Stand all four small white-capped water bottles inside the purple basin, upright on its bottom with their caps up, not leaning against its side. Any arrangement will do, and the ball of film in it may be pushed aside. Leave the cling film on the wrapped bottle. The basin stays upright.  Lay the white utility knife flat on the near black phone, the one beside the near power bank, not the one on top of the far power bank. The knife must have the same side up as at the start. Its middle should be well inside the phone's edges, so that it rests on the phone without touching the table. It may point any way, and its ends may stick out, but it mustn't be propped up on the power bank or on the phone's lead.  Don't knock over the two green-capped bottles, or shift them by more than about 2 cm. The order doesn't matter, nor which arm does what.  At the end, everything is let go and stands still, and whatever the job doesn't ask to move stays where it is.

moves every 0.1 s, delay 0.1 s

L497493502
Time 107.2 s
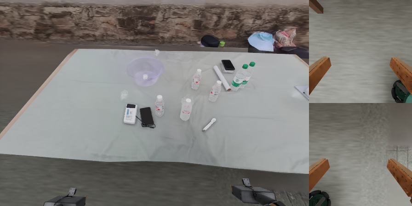C549 R607725289504591540600499493072e608638185 L393727282499591541600503495072e385635180 E500548

R499499503 L496484505
R499498503 L491468509
R500499502 L487456512
L483446515
R499499502 L482441515
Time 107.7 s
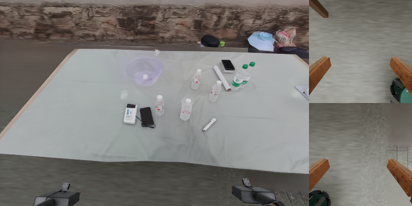C549 R607725289504591540600499493072e608638185 L389712286499591540600503495072e379634181 E500548

L480441516
L478440520
L475441522
L473442524
L469445527
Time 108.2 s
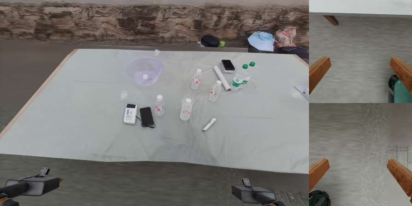C549 R607725289504591540600499493072e608638185 L377682294499592540600503495072e366633191 E500548

L467446529
L464449531503492501500
L461451532505485501500
L460455533506483500500
L458458535506482500500
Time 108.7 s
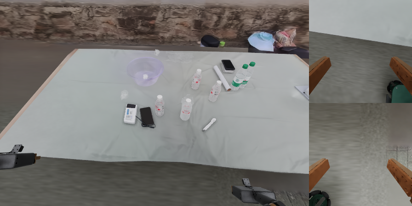C549 R607725289504591540600499493072e608638185 L358656310492590543599504510072e354629212 E500548

L457464535505482500500
L455465537505482500500
L458470534505484500500
L462477531505486500500
L473484522503490500500
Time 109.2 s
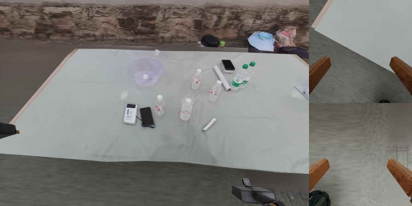C549 R607725289504591540600499493072e608638185 L336640328478587545591502541072e350624233 E500548

L484488515502494500500
L493494508
L499497503
hold
hold
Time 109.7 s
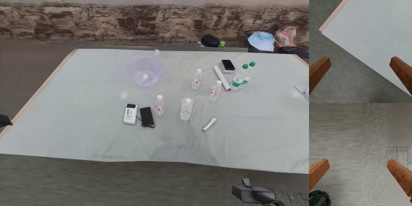C549 R607725289504591540600499493072e608638185 L330636333474586544587501549072e349621240 E500548

B505499495
B510499489
B515498484
B518497481
B519497480
B519496479
B519496479
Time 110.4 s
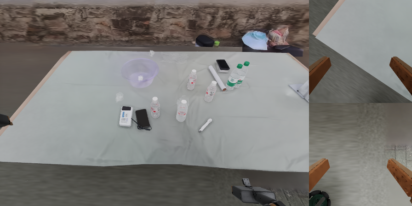C549 R608724294504591540600499493072e608637190 L330635337474586545587501549072e349620243 E500548

B519496479
B519496479
B519496480
B519496480
B519496479
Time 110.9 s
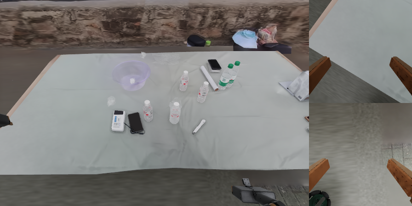C550 R614722290504591540600499493072e614635186 L336634335475586545587501548072e355619241 E500548

B520496479
B520496479
B520496479
B519497479
B519497479
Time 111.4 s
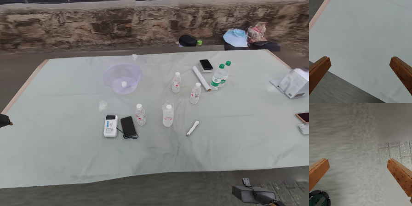C549 R608723293504591540600499494072e610636188 L330635334474586544587501550072e351620240 E500548

B519497479
B519496480
B520496480
B520496480
B520496479
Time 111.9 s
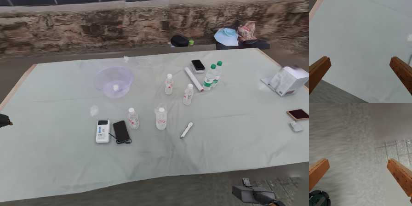C549 R608723290504591540600499494072e609636186 L330635333474586545587501549072e350620239 E500548

B519496479
B519496479
B519496479
B519497479
B520497479
